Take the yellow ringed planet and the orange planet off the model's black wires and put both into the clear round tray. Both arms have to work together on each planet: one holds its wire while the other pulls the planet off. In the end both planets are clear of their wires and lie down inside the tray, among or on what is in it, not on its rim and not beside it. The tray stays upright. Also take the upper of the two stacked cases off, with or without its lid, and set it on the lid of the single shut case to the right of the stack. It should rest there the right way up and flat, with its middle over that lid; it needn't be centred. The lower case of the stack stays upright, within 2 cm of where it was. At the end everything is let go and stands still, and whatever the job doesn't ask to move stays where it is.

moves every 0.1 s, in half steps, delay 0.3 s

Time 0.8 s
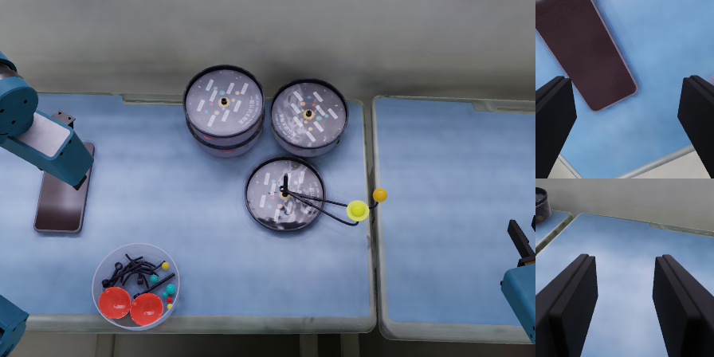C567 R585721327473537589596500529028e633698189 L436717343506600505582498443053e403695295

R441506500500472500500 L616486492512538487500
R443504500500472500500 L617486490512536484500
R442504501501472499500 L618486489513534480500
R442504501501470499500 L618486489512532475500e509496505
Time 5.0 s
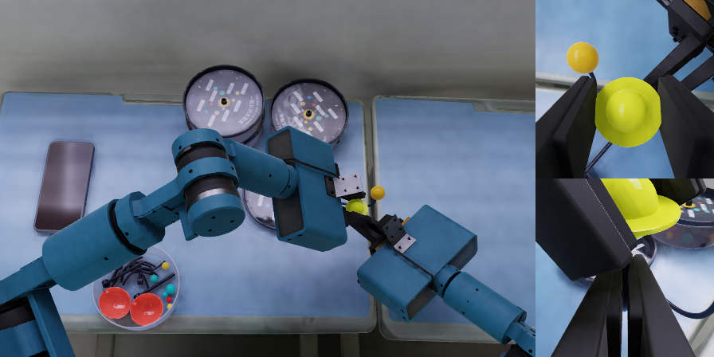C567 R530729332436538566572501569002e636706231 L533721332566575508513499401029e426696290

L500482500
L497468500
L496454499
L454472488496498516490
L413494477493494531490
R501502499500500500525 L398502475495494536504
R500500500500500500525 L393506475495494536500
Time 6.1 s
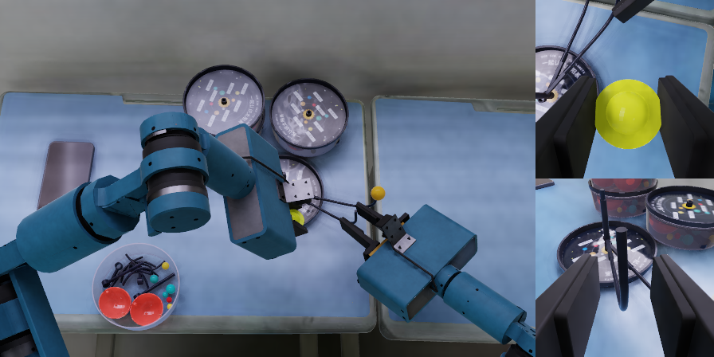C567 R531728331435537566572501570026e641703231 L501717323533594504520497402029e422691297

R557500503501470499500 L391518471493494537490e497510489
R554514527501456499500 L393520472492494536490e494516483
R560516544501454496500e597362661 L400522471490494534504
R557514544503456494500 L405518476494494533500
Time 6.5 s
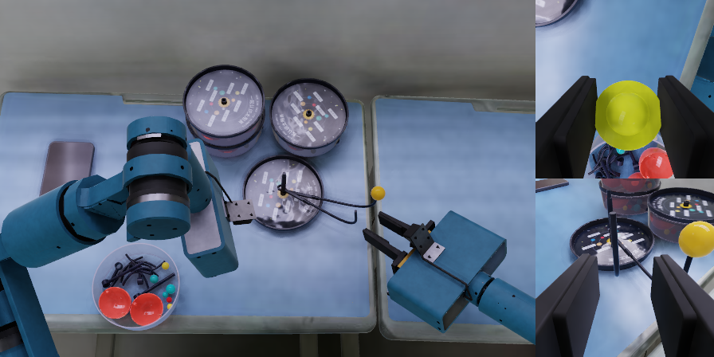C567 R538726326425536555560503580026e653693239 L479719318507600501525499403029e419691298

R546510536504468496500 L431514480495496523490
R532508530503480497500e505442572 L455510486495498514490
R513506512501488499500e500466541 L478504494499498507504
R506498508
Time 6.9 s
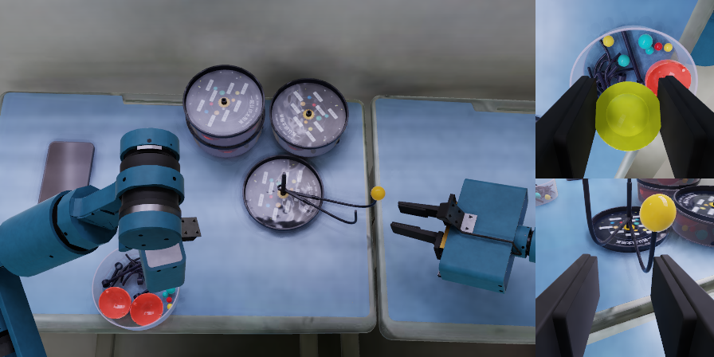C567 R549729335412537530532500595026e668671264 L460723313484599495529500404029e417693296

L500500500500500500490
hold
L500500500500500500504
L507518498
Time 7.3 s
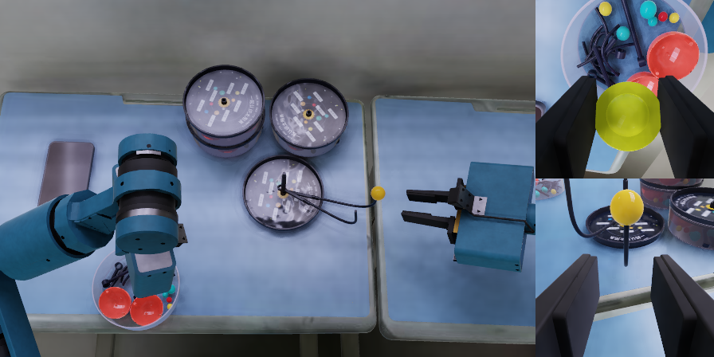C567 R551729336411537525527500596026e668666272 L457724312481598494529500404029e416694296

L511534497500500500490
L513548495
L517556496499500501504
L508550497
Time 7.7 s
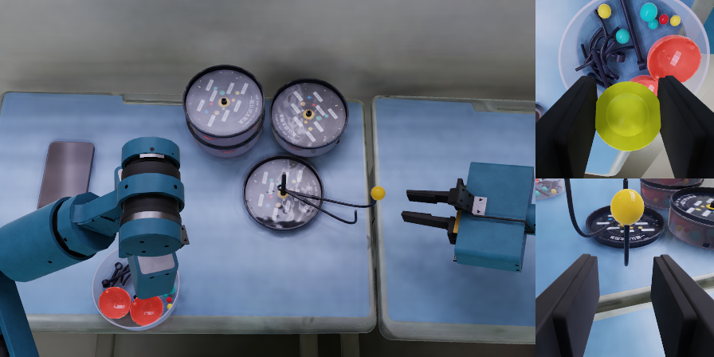C567 R551729336411537525527500596026e668666272 L458727312481598494530500404029e415694295

L500540497500500500490e506524467
L499526499500500500514e511524464
L501516496500500500511
L501508499
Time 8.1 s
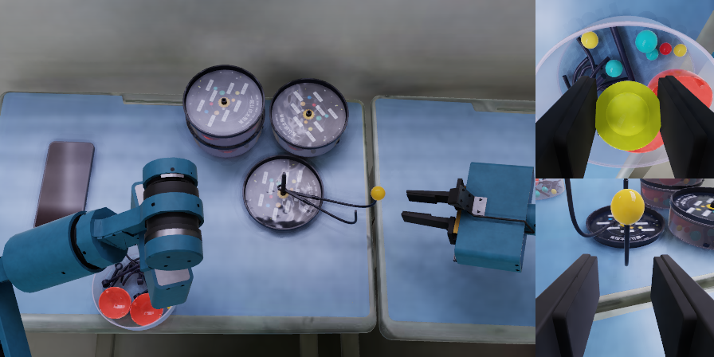C567 R551729336411537525527500596026e669666272 L460738312480598495529501404029e414697292

hold
hold
hold
hold
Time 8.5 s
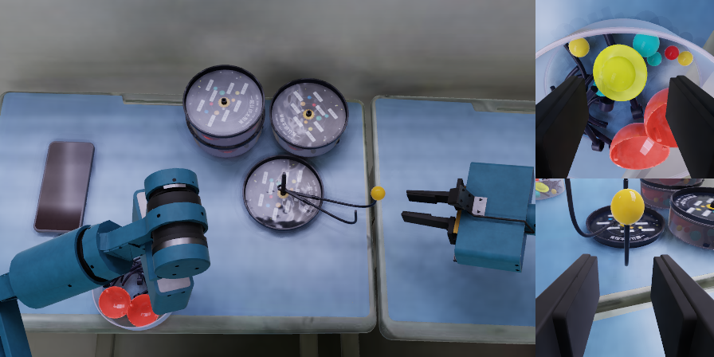C567 R551729336411537525527500596026e668666272 L460740311480598494529500404040e415700288

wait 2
R487506505 L500480500
R473512508 L500460500
R462516509 L509436502500500497500
R458518510 L516418506500498494500
R462514509 L555432520508498480500
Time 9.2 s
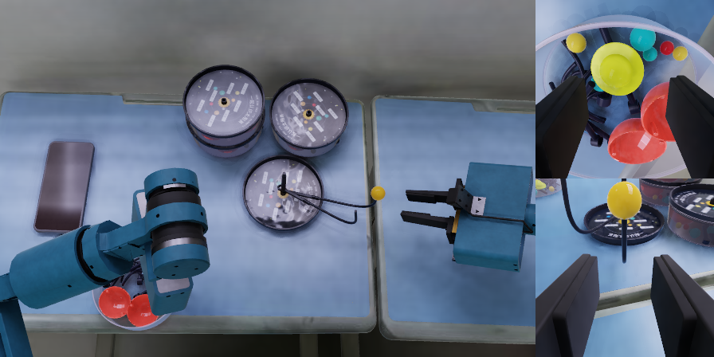C567 R549731337411537525527500596026e667667273 L460737310480598494529500404040e417698289

R469512507 L588450531511500467500
R476508505500500500474 L601468535512500463500
R483506504500500500474 L611480539512498460500
R493502502500500500487 L609482537512498460500
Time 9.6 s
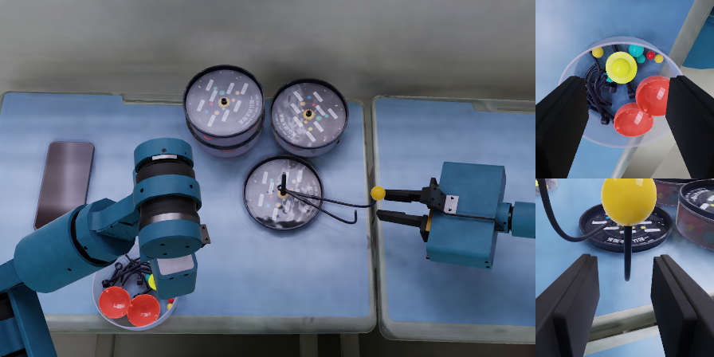C567 R541734339411537525527500596026e662671276 L471722314493600497530499404040e423695292

L609482537512498460500
L609482537512498460500
L609482537512498460500
L608484536514498461500
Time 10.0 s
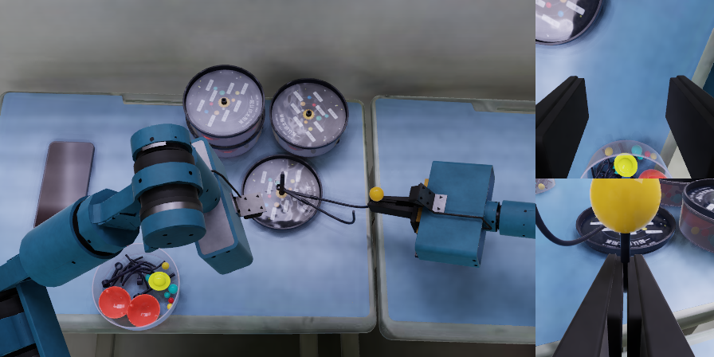C567 R539735339411537525527500596002e660673277 L496717324526596509531500405040e427694292

L608484536514498461500e502512483
L599502534510500468500e504508487
L592520533507500474500
L567536521504498487500
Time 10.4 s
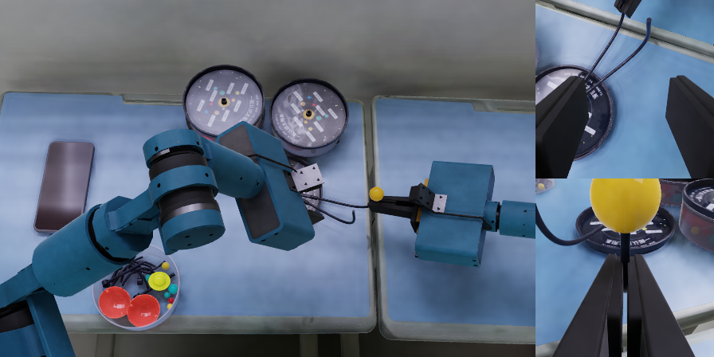C567 R539735339411537525527500596002e660673277 L522712333555581519533500405040e429696288

L543548512
L532542510
L524530509e506492508
L513516504e499494510
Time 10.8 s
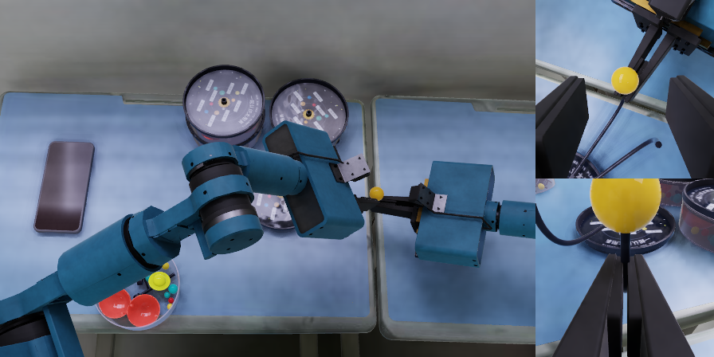C567 R539735339411537525527500596002e660673277 L538721338563574522533500406040e432697285

L503506500
hold
hold
hold
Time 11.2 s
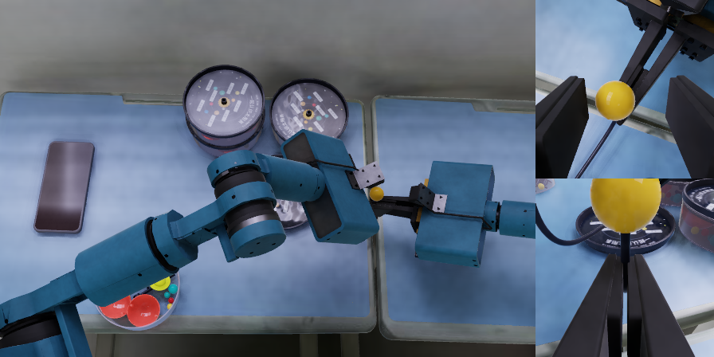C567 R539735339411538525527500596002e660673277 L540725338563575522533499406040e433697285

L502508504500500500495
L506516508499500499495
L506516508500500500494
L506514508500500500495
L504508504500500500477
L501504501499500501479
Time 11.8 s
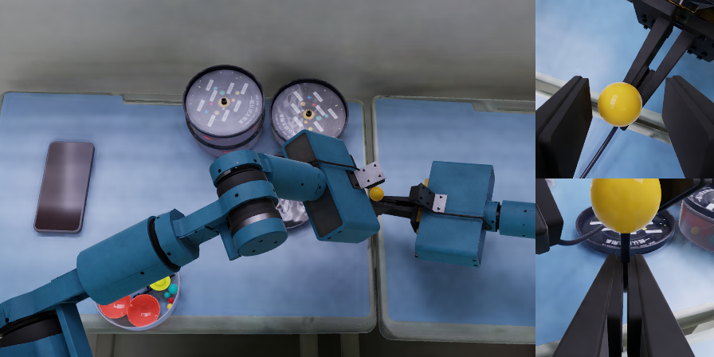C567 R539735339411538525527500596002e660673277 L542728340563574521533499406033e433696285

L501502501500500500490
L501500501500500500492
L500500500500500500492
L499500499500500500492
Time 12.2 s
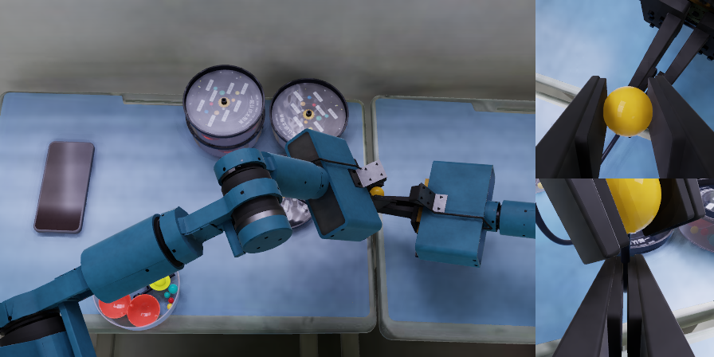C567 R539735340411538526528500596002e660673277 L542728340563575521533499406020e434696286

hold
L501490501
L500482500
L500466500
L500452500
L464456489499504510490
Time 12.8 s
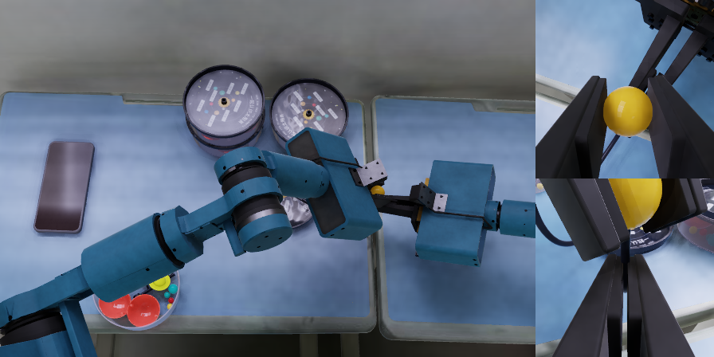C567 R539735340411538526528500596002e660673277 L542726340563575521533499406020e434695287

L430466476497508521490
R500500500500500500526 L408480470496508529490
R500500500500500500526 L395492464494510533490
R504480498500500500515 L391498463494510533490
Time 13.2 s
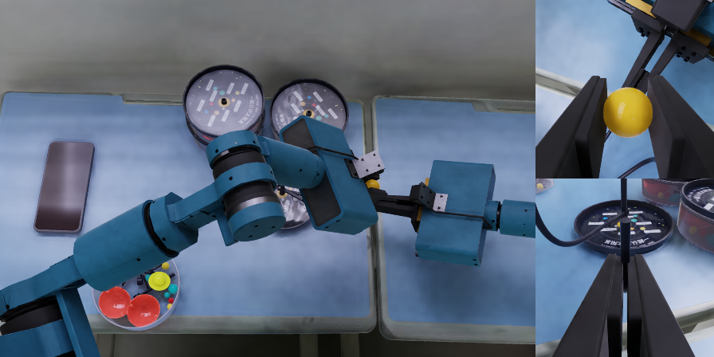C567 R539735340411538526528500596007e660672277 L531718336555582517529500404019e432692291

R507458498 L391500465494510533490
R514424499 L391504463494510533490
R518396498 L391508463496510534490
R480416531498498487500 L391512463494510533490
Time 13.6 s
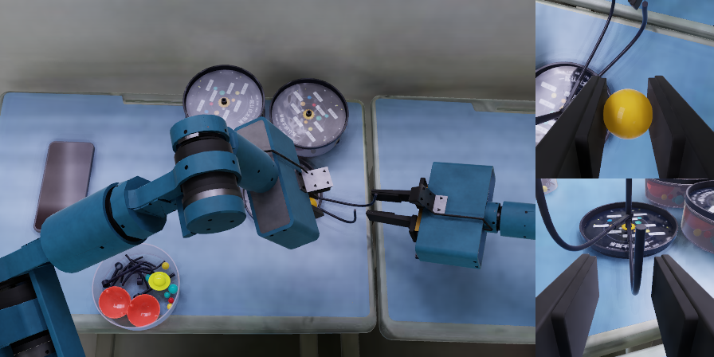C567 R539731339411538525528501596027e661668279 L510718329535593510522502402019e427690296

R443444562495498476500 L391514463494510533490
R420470579497498473540 L391516463494510533490e487518485
R406492582496498472540 L391516463494510533490e488524478
R402502581494496471532 L401518461493508531490
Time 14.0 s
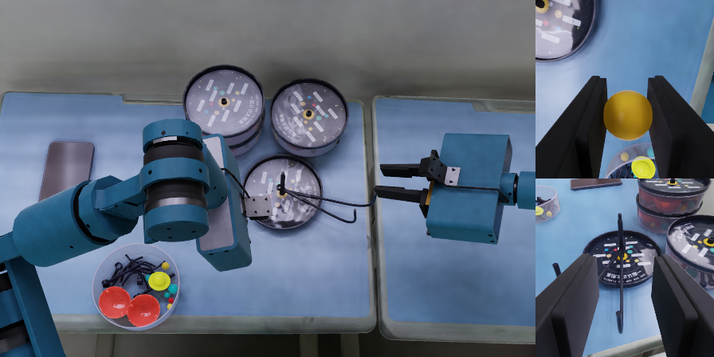C567 R536715345415547524528502596027e661655289 L486720320510599504513502401019e421690298

R393518603493498461517e340524587 L404516466494508530490
R385528623491504454500e306526588 L429512473497506521490
R384526630492506452500e283520581 L454510482498504514490
R409510593494506468500e327512550 L477504493499504507490
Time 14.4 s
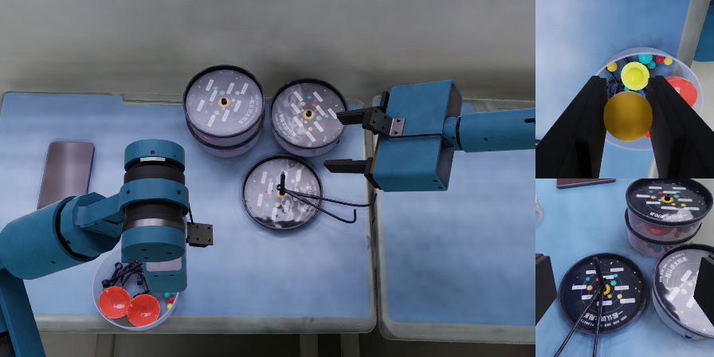C567 R516713359423561517523501597072e636648309 L461723312484599500505501400019e417693296

R437496540498500487500 L496500499
R475500515
R496498504
hold
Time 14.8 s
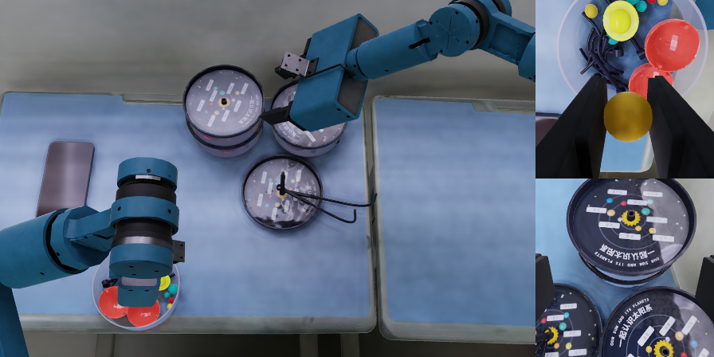C567 R501716375437576517526500597072e612650318 L457724311479598500504500400019e415694296

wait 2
L493516499
L487534499
L481548497
L478558494e473532462
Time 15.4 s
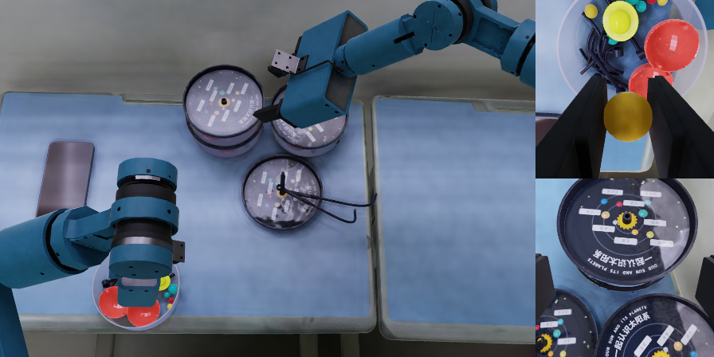C567 R500716375438577516525500597072e608650319 L456725310479598500504500400019e413695295

L484552496e489534455
L496542496
L500526497500498500514
L499514499500498500509e513518471
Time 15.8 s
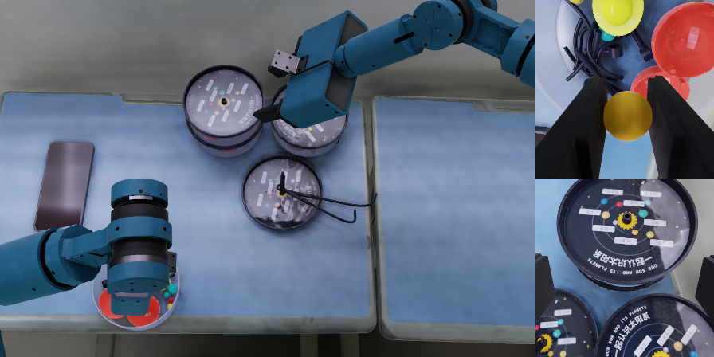C567 R500716375438577516525500597072e608650319 L452737309479598500503500400019e408700289

L500508500e514516475
L503504497
hold
hold
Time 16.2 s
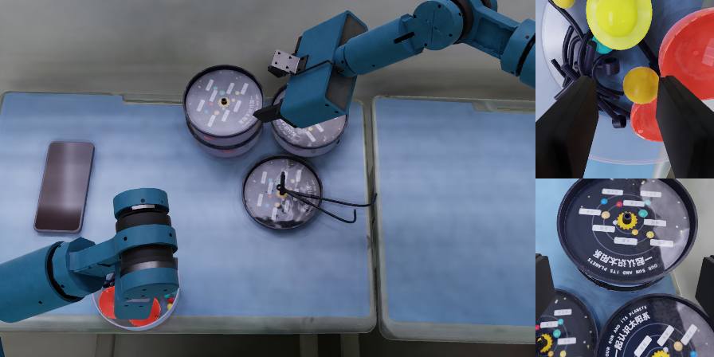C567 R500716375438577516525500597072e608650319 L453740309480598499504500400028e408702285

hold
hold
L500480500
L500460500
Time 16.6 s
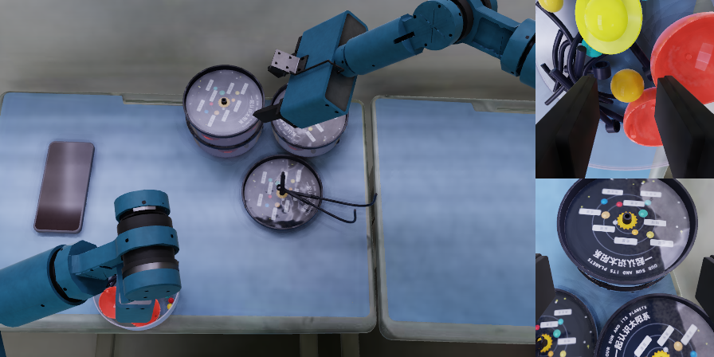C567 R500716375438577516525500597072e608650319 L452740309479598499504500400028e410702285

L505436513500500494500
L507418525500500492500e535478524
L516434563502500477540e507472536
L524456595503500462540
L518472611504498460531
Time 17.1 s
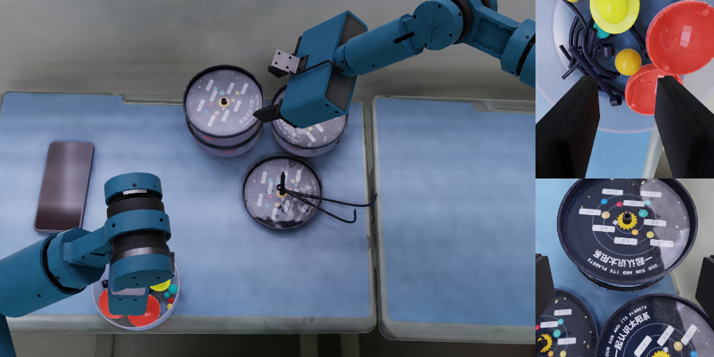C567 R500716375438577516525500597072e608650319 L453726313485599498504499400035e411699289

L520482618502498459515
L517486621502498459500
L515486620502496459500
L518486617501496457500
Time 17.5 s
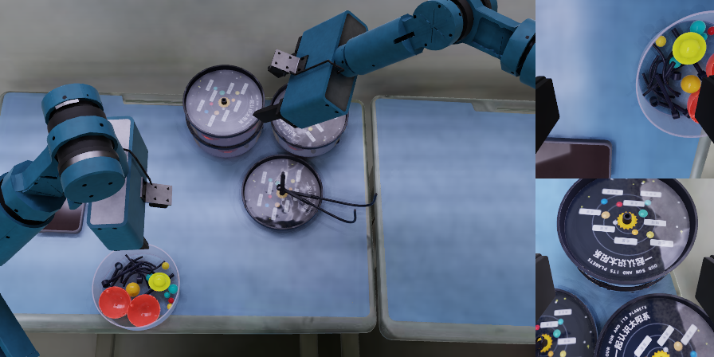C567 R500716375438577516525500597072e608650319 L459721334513599500503499400072e407694296

L518486617501498457500e473468530
L516488613501498460500e480464531
L515488608501496463500
L512490579500498473500
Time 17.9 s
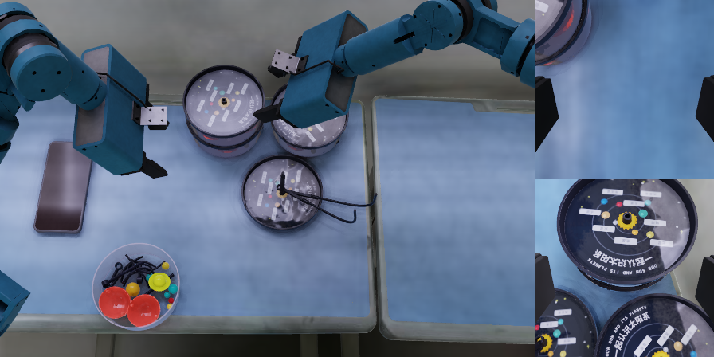C567 R500716375438577516525500597072e608650319 L464719360545589501504499400072e400688302

L508492551501498482500
L503496524500500492500
L500498506
hold
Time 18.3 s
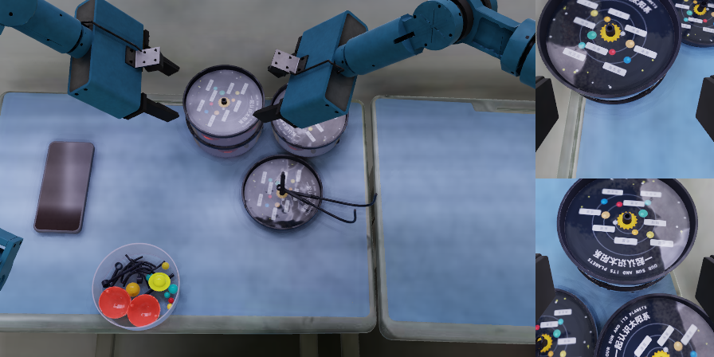C567 R500716375438577516525500597072e608650319 L466717378564577503505499400072e398682307

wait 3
R500518500 L500518500
R500536500 L499536501
R499554499 L500552500
R499566499e478562477 L501566499
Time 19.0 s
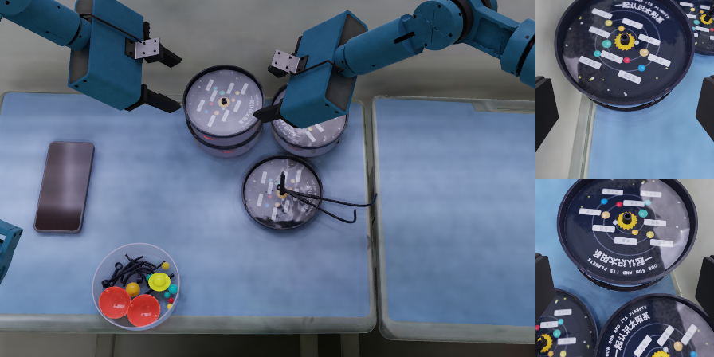C567 R500716376438576517525499597072e608652318 L466717379564577503505500400072e399681308

R497558497e476560476 L501558499
R491546498 L503546497
R492530500 L507528498
R489516501 L511516499
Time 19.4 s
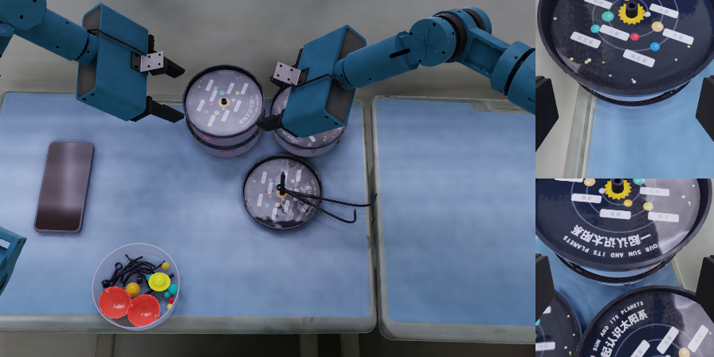C567 R500730375438577516526500597072e605659316 L467729380564577503505500400072e399683306

R489508501 L513508498
R490504499 L511504497
R493498499e487514494 L510498498
R493494499e490514493 L510496498
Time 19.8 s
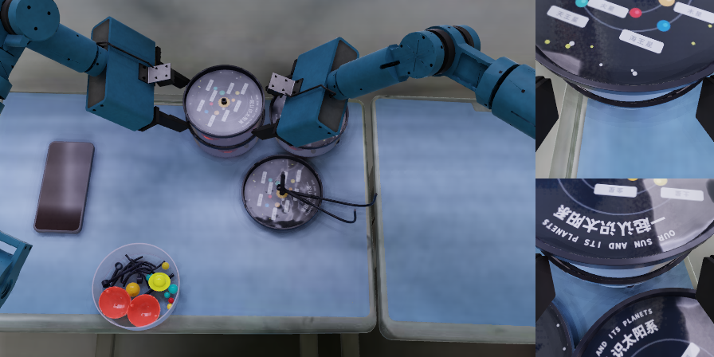C567 R498733376438577517525499597072e601663314 L469733380564577503505500400072e401684305

R490490499 L507492498
R493490499 L507490498
R494492497 L507494498
Le492500500
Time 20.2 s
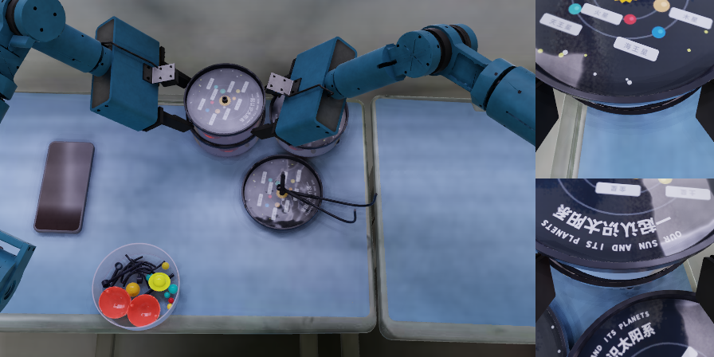C567 R498733376439577517525499597072e600665313 L470733379564577503506500400072e401684305

Le490500502
hold
hold
hold
